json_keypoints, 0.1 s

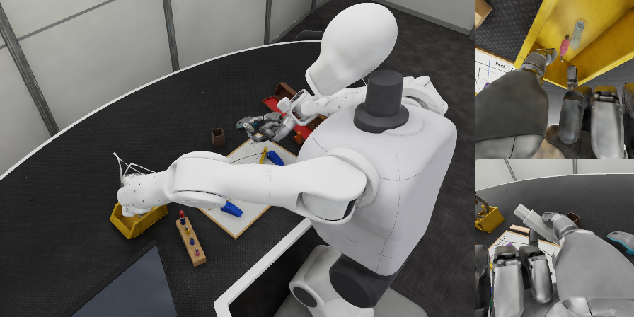R 476 -59 180, 81 58 8, 44 -69 58, 18, tips -49 -83 194, -48 -111 195, -28 -79 95, -8 -80 88, 11 -87 81. L 566 369 67, 5 -1 -100, 99 -15 5, 27, tips -49 81 190, -48 117 191, -26 85 90, -5 87 85, 13 92 75. Camera -201 729 1111, 47 -50 -73, -73 -68 0
{"right": {"points": [378.5, -128.5, 171.1, 467.3, -45.6, 169.3, 483.9, -71.6, 191.3], "thumb": [-49.3, -83.4, 193.7], "index": [-47.7, -110.5, 194.7], "middle": [-28.1, -78.8, 94.6], "ring": [-7.5, -80.3, 88.3], "little": [11.3, -86.5, 80.8]}, "left": {"points": [559.8, 369.7, 187.1, 588.9, 365.3, 68.4, 542.4, 372.5, 66.1], "thumb": [-48.9, 80.7, 190.1], "index": [-47.8, 117.2, 190.8], "middle": [-26.5, 84.7, 90.5], "ring": [-5.0, 87.2, 84.7], "little": [12.6, 92.4, 75.1]}}

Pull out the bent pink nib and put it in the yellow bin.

{"right": {"points": [387.9, -136.1, 159.9, 473.1, -51.5, 168.1, 481.7, -63.8, 181.3], "thumb": [-49.6, -83.0, 194.0], "index": [-47.6, -110.2, 194.5]}, "left": {"points": [555.3, 372.1, 211.4, 586.4, 365.5, 93.0, 536.6, 372.8, 90.2], "thumb": [-48.5, 81.5, 189.8], "index": [-47.5, 116.5, 190.6]}}
